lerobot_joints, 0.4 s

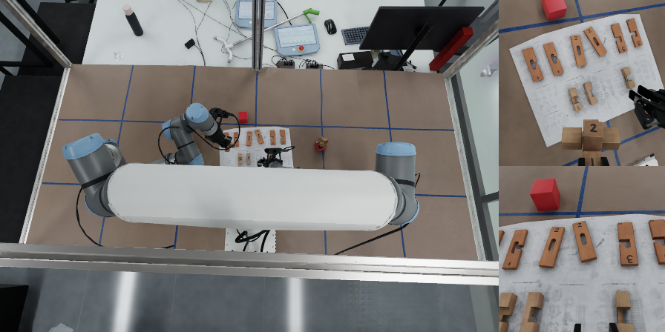R joints 9 -65 107 -73 64 77, 352 -75 87, 53 17 -83, 11 -99 -13, 29. L joints -38 -121 -128 -76 -123 -54, 344 138 315, -4 -26 -96, -28 -92 26, 18. Camera -181 -4 1635, 30 1 -95, 3 -100 -1
{"right_j1.pos": 9.1, "right_j2.pos": -65.4, "right_j3.pos": 106.6, "right_j4.pos": -73.0, "right_j5.pos": 64.2, "right_j6.pos": 76.9, "right_grip.pos": 33, "left_j1.pos": -38.0, "left_j2.pos": -121.4, "left_j3.pos": -128.2, "left_j4.pos": -75.6, "left_j5.pos": -123.3, "left_j6.pos": -53.6, "left_grip.pos": 21}

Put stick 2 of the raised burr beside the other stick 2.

{"right_j1.pos": 9.3, "right_j2.pos": -64.7, "right_j3.pos": 103.5, "right_j4.pos": -41.9, "right_j5.pos": 69.2, "right_j6.pos": 69.1, "right_grip.pos": 32, "left_j1.pos": -38.0, "left_j2.pos": -121.4, "left_j3.pos": -128.2, "left_j4.pos": -75.6, "left_j5.pos": -123.3, "left_j6.pos": -53.5, "left_grip.pos": 0}
